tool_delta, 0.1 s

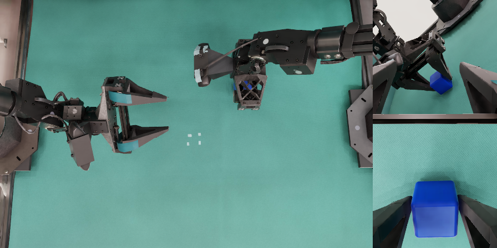R 123 748 258, -1 100 0, 0 0 100, 39. L -63 619 156, 100 0 1, 1 71 -71, 62. Camera 778, -2 98 22, 100 2 0

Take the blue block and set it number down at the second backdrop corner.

R500503508500499500487 L500500500500500500501
